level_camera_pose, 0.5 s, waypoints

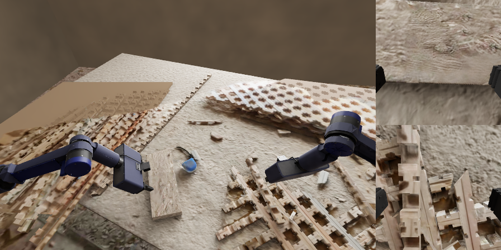R 310 588 333, -5 96 29, 98 -1 19, 80. L -166 607 347, 46 88 13, 27 1 -96, 82. Base. Camera 691, -2 69 72, 100 3 0
R577647333495596529598499519080 L459652337546588513527501404082 B500500500

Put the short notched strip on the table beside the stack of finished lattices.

R571654333495596529598500518064
